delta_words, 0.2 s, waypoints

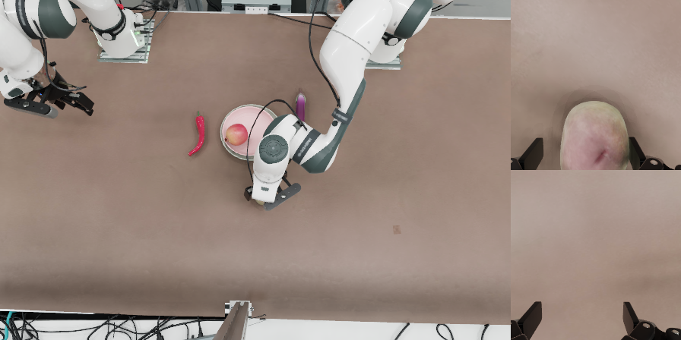R -542 831 473, 0 100 0, -97 0 24, 89. L 35 1004 266, -2 100 -4, -84 -4 -54, 89. Camera 1037, 0 95 32, 100 0 0

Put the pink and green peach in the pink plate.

R right 0 L left 5 down 6 near 8 tipnear 1 tipleft 1 close 40
